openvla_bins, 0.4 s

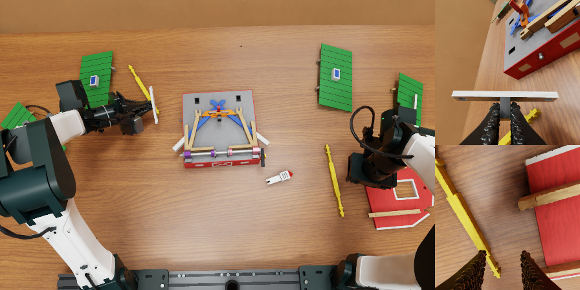R 358 90 750, -1 39 92, 97 21 -8, 32. L -192 -107 798, 85 -30 44, 5 87 50, 9. Camera 789, 0 -35 -94

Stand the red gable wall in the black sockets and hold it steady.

157 135 124 121 141 184 82 128 128 128 128 128 128 0
